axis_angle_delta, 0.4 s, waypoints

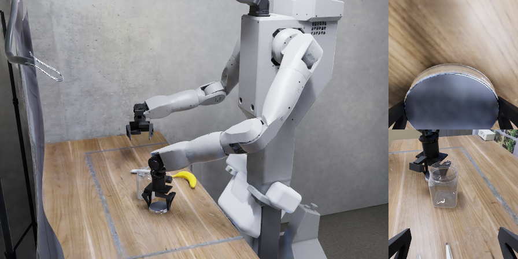R 576 -269 197, 23 91 -35, 97 -25 0, 88. L 588 100 17, 1 1 -100, -77 64 0, 85. Camera 1013 1698 968, -32 -88 -34, -94 34 0

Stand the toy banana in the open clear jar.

right position: 0.0 0.0 0.0; rotation: -0.75 0.08 0.66 0.6; gripper: 9.0
left position: -0.1 -0.3 -0.2; rotation: -0.23 0.44 -0.87 0.4; gripper: 9.0
